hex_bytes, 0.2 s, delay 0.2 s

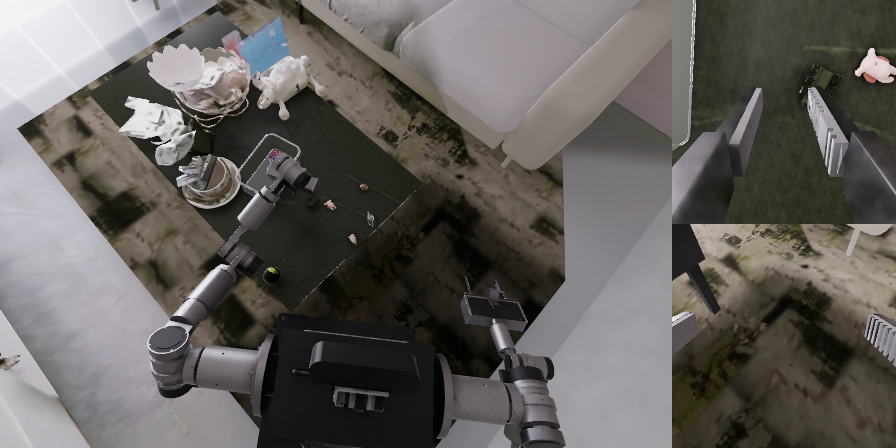R 487 1108 207, 12 61 78, 99 -2 -13, 92. L -103 1112 535, 10 97 21, 93 -2 -38, 26. Camera 1223, 1 94 34, 100 -2 0

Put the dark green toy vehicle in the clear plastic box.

8008008008008008000008038598EA7A57E89B25F8
